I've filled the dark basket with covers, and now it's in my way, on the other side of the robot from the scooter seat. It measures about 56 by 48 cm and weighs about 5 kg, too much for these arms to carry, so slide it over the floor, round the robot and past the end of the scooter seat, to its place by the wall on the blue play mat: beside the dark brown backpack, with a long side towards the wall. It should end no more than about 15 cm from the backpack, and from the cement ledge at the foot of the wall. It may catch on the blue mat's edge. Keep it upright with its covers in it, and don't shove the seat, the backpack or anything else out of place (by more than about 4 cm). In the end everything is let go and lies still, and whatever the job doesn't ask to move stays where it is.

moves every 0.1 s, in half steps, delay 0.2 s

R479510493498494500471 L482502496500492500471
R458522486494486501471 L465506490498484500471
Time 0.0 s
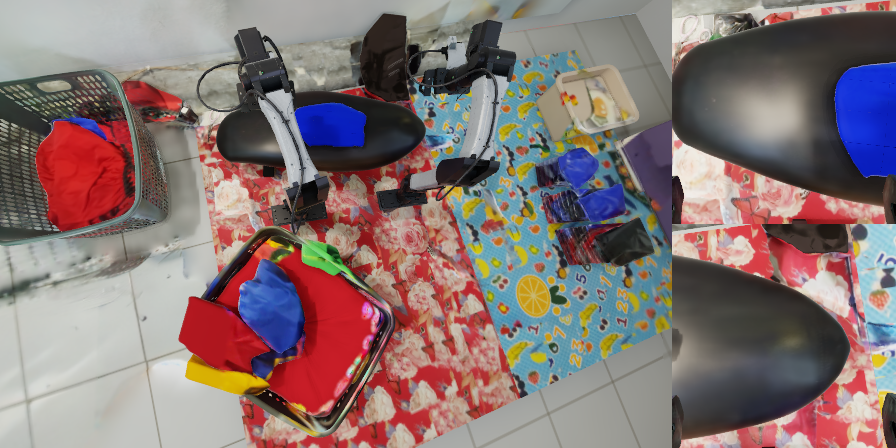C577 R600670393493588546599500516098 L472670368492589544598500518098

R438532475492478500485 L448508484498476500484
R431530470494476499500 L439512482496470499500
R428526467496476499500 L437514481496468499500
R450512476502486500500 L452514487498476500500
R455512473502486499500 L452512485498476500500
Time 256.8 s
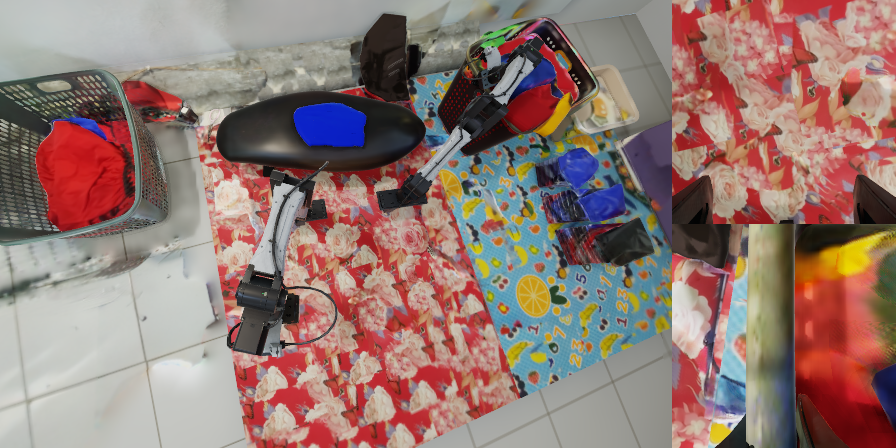C577 R672712442491588547589486543015 L485683218515593468401515496069

R482460578539500511490
R483456574539500509490
R481452574541500510490
R478452579541502510490
R478448579541502510490
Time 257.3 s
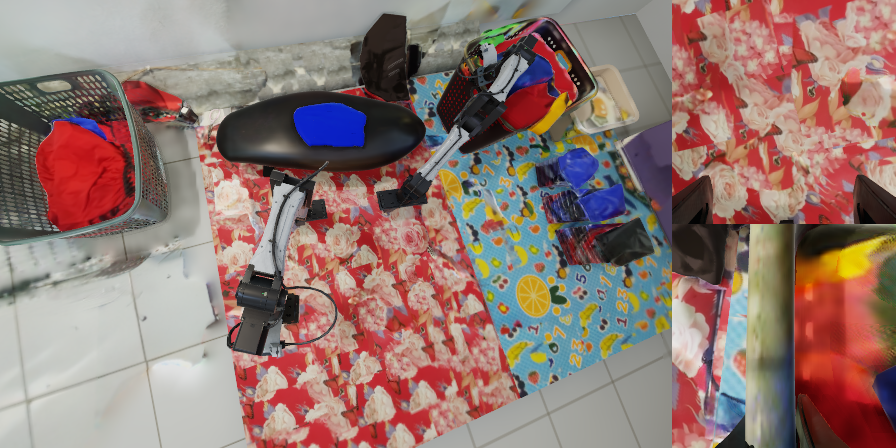C577 R670713447492587549591486540015 L485683218515593468401515496069

R477444581541502510490
R475442580541502510490
R472442584542504512490
R469442587542504512490
R467442589542504512490
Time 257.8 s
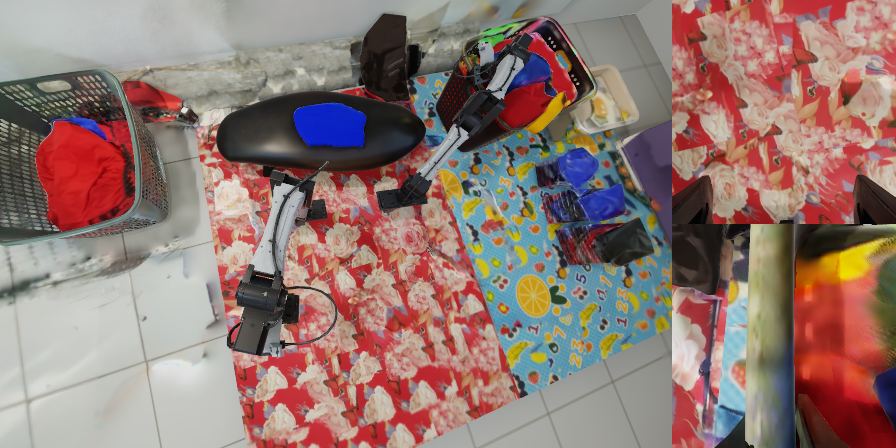C577 R669715450493586551592485537015 L485683218515593468401515496069

R463442590542504512490
R463444590542504512490
R460444591542504512490
R458444591540502511490
R456444592540502511490
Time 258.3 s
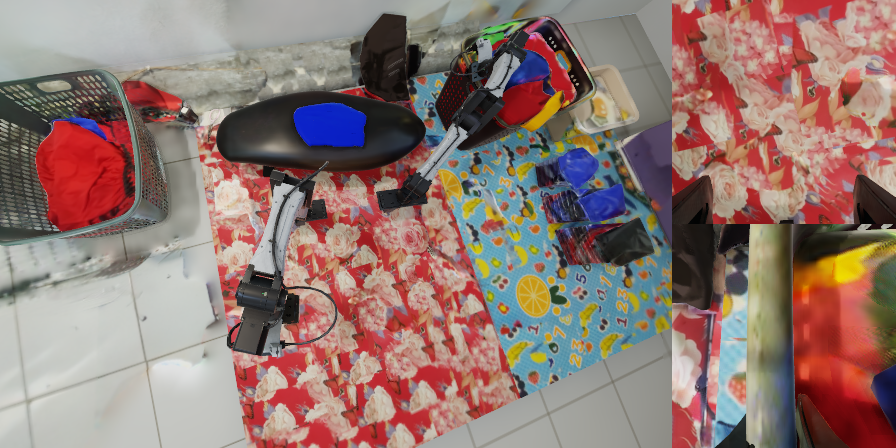C577 R668715454496584554593483533015 L485683218515593468401515496069

R454446594540502513490
R453444598542504512490
R455444594542502512490
R461444589542500512490
R472456578539500511490
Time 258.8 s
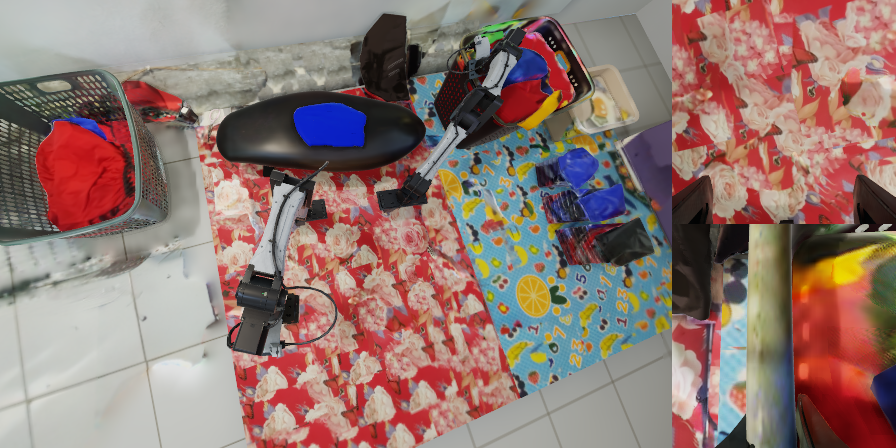C577 R666715457498583555594483530015 L485683218515593468401515496069

R477464571537500511490
R480470567535500510490
R485476564533500510490
R487480563533500510490
R490484559531500509490
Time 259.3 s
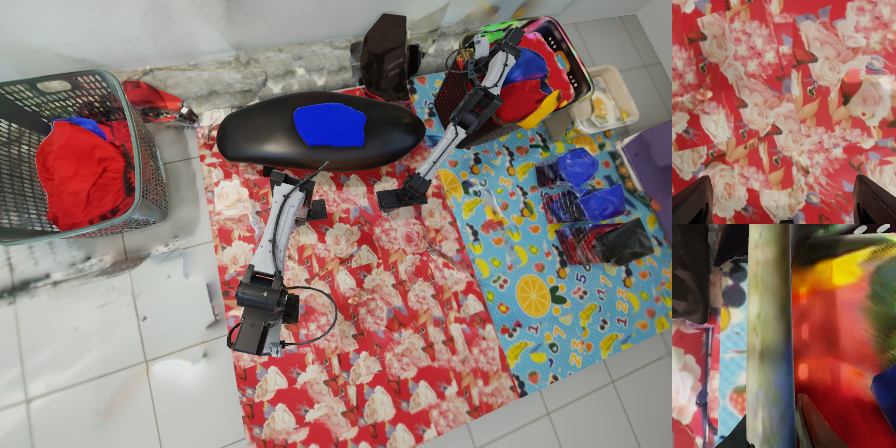C577 R665715458498583556594482529015 L485683218515593468401515496069

R493488558529500509490
R496492554527500508490
R498496553527500508490
R498496553527502508490
R498496553527502508490
R498496553527500508490
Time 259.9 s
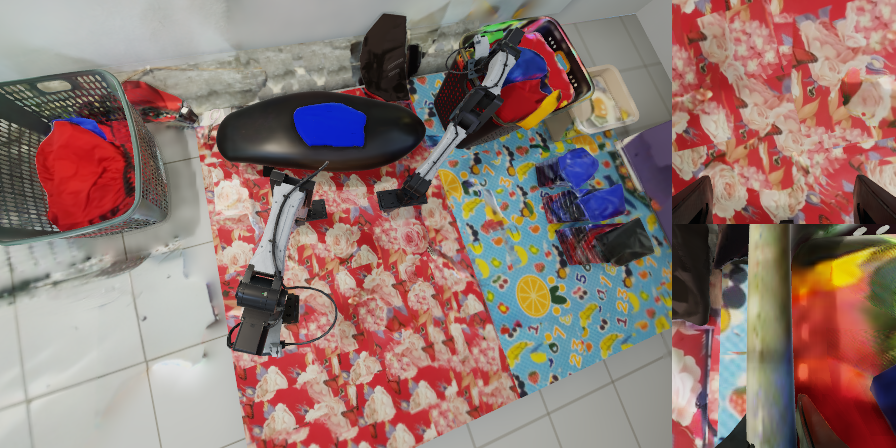C577 R665715458498583556594482529015 L485683218515593468401515496069

R498496553525500508490
R498496553524500510490
R498496553526502510490
R498496553527500508490
R498496553525500508490
R498496553524500510490
R498496553524500510490
R498496553527500508490
R498496553527500508490
R498496553525500508490
R498496553524502510490
R500500500500500500490
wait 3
R500508502
R500514502
R500522502
R499528504
R501528504502500500530
R503528507502502500530
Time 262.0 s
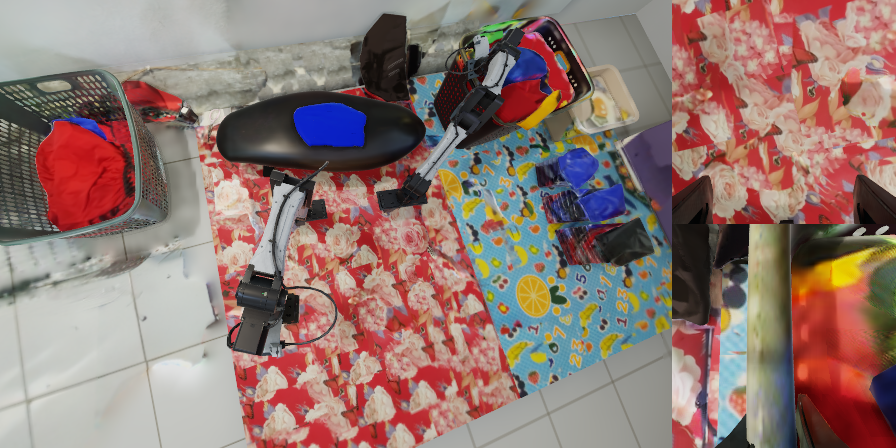C577 R665715457498582557594482529015 L485683218515593468401515496069

R505536505498502500523
R524626493476510505500
R542722489454514512500
R548770487441518517500
R546768486441518515525
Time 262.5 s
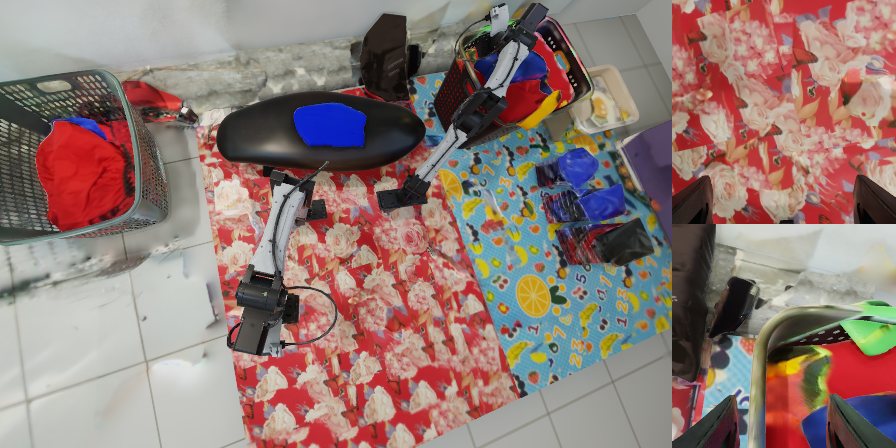C577 R659683461498564577590468529044 L485683218515593468401515496069

R542752485445516514525
R537712484452514511512
R531658489466512506500
R528592478474508504500
R521538464481504504500
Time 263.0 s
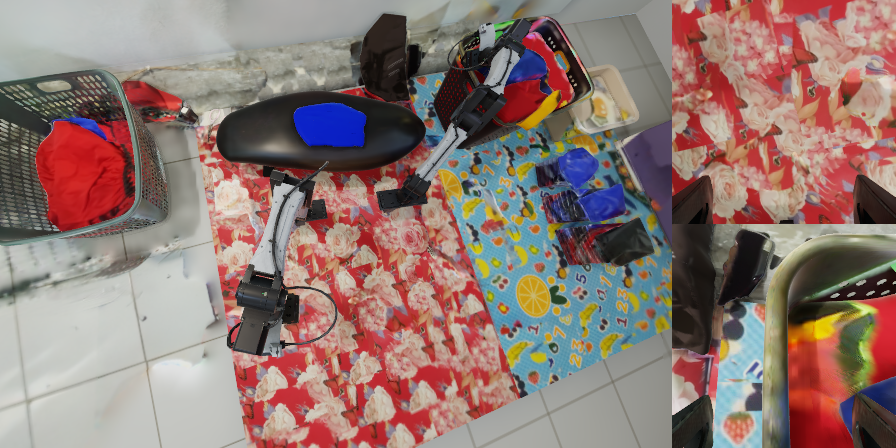C577 R661702460497574567592476530069 L485683218515593468401515496069

R521490445487502505500
R524452432491498504500
R524412423
R517378418500492498500
R505366415504490499500
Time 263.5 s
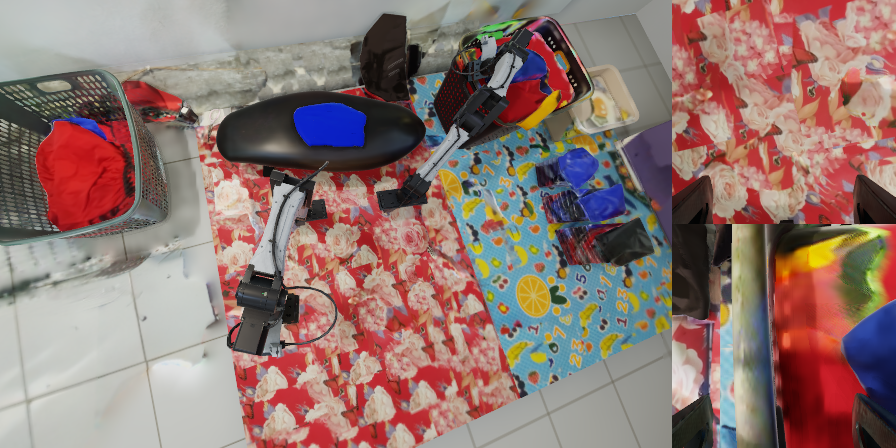C577 R669708451499582557595483526069 L485683218515593468401515496069

R493372414502488500500
R480402419499486504500
R468432427496486507500
R462492450489486512500
R465510473491486512500
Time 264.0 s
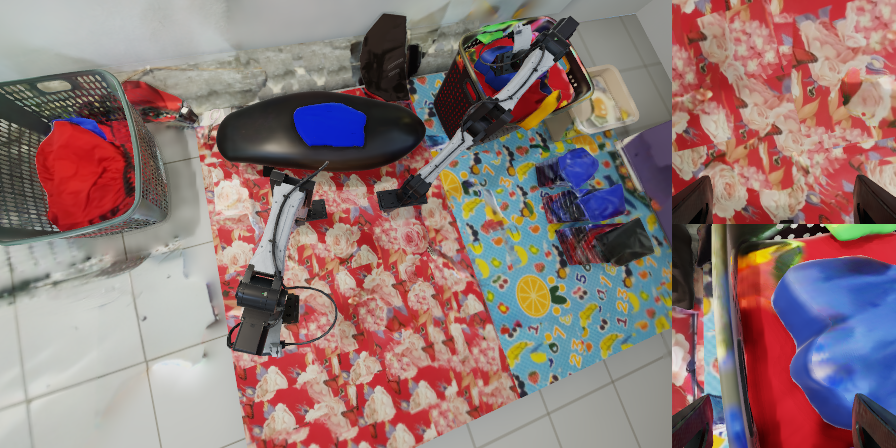C577 R676682437506578562594475522069 L485683218515593468401515496069

R469504491496486507500
R474500496501488506500
R478498499501488504500
R479496501501490504500
R485494503503492503500
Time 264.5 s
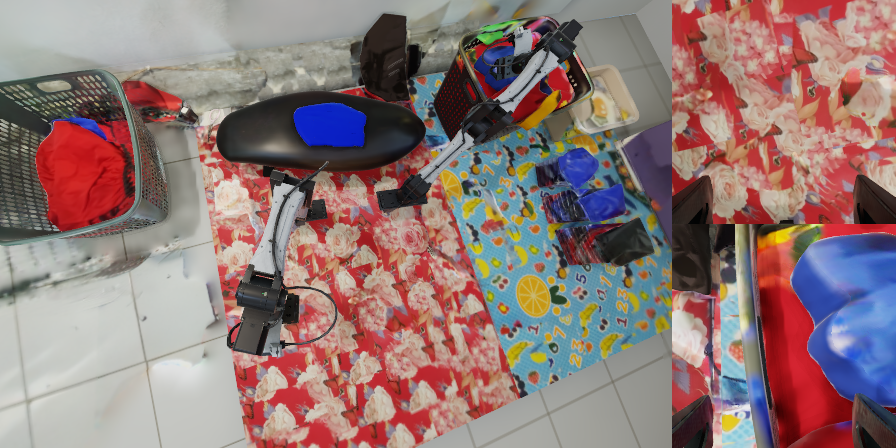C577 R674682431501582557595481525069 L485683218515593468401515496069

R489494504504494501500
R495504503
R499500504
R503494505
R503494505
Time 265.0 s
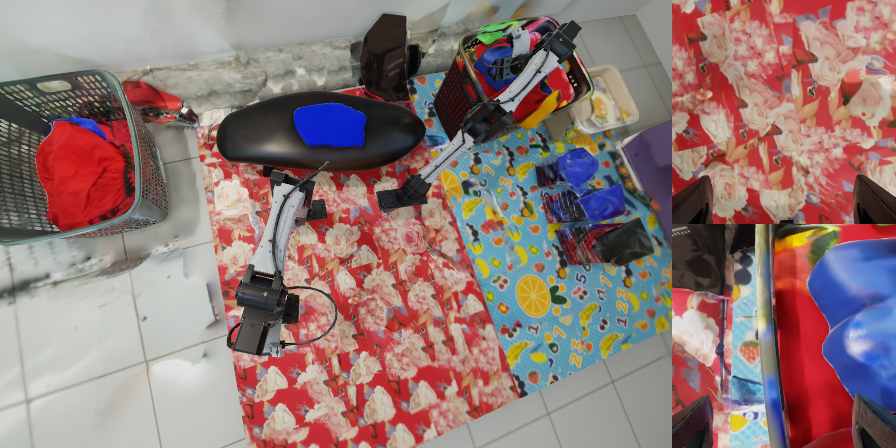C577 R671682430497582557594483529069 L485683218515593468401515496069

R505494505
R503496503
R503498503
hold
hold
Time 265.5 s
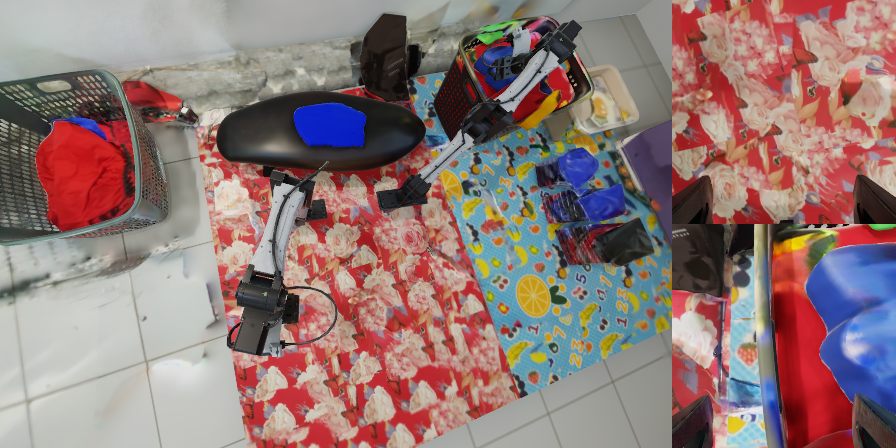C577 R671681431497581558594482529069 L485683218515593468401515496069

hold
hold
hold
hold
hold
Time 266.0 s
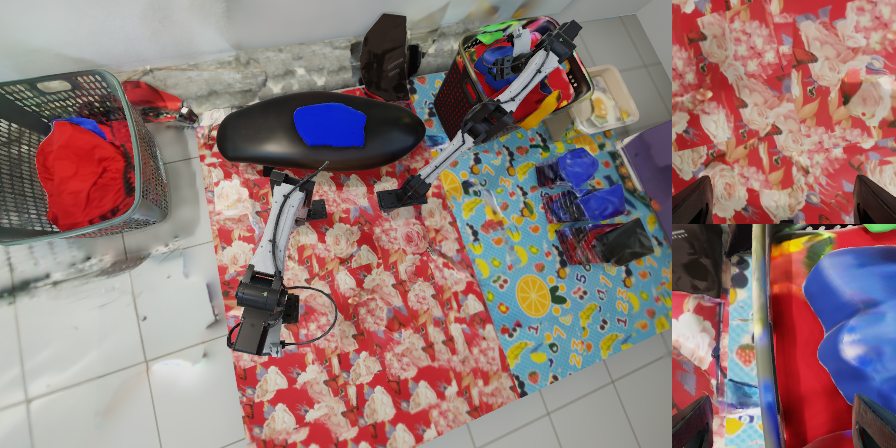C577 R672681431498581559594482529069 L485683218515593468401515496069

hold
hold
hold
hold
hold
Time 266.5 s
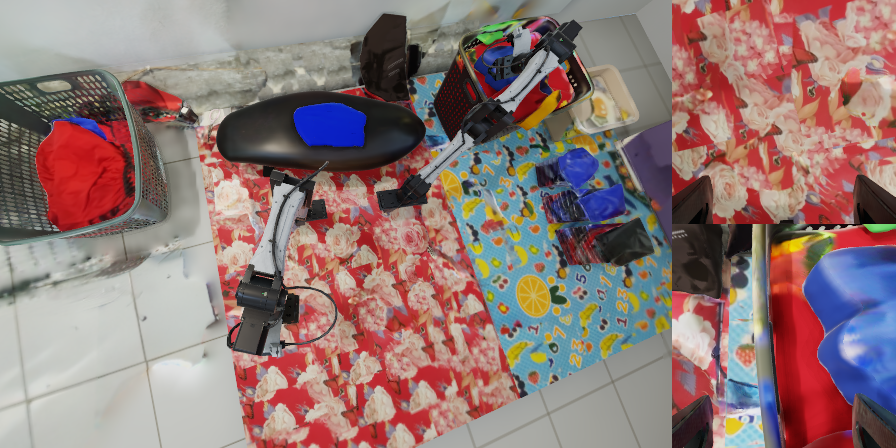C577 R672681431498581559594482529069 L485683218515593468401515496069

hold
hold
hold
hold
hold
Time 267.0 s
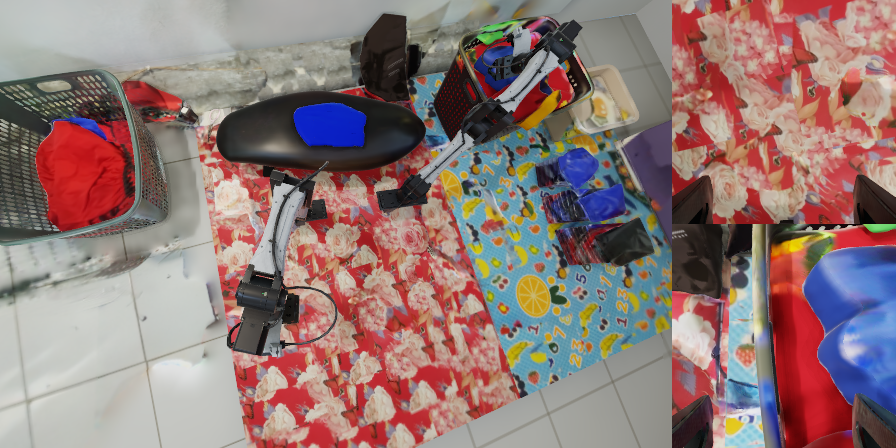C577 R672681431498581559594482529069 L485683218515593468401515496069

done
